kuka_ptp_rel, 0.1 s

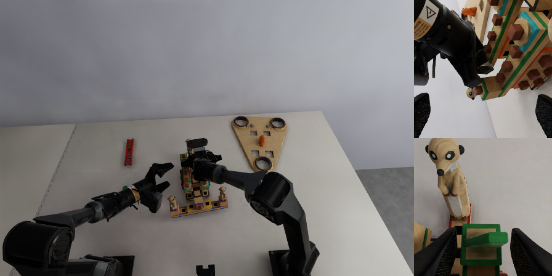R joints 48 119 -78 -55 34 82, 412 -1 104, 68 9 -73, 14 -99 1, 49. L joints -11 86 -20 51 -47 65, 294 120 168, 62 -70 -36, -23 27 -93, 99. Camera -96 -35 887, 62 0 -79, -3 -100 -3

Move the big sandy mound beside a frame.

R: PTP_REL {A1 0.00, A2 0.02, A3 -0.04, A4 -0.07, A5 -0.04, A6 0.07}
R: GRIP(49.1)
